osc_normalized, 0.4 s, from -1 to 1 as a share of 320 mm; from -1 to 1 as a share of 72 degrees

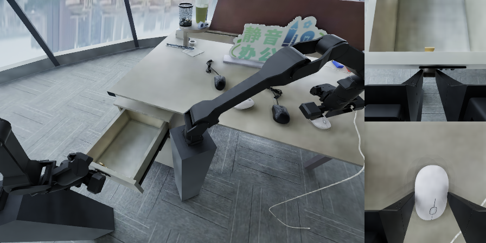R -109 -829 25, 4 -24 -97, -28 -94 22, 50. L 57 94 -132, 36 -33 -87, -67 -74 0, 16. Camera -266 -167 471, 58 -23 -78, -36 -93 0

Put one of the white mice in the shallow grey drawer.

[0.000, 0.016, 0.052, -0.002, 0.001, 0.000, 0.10, 0.000, 0.000, 0.000, 0.000, 0.000, 0.000, 1.00]
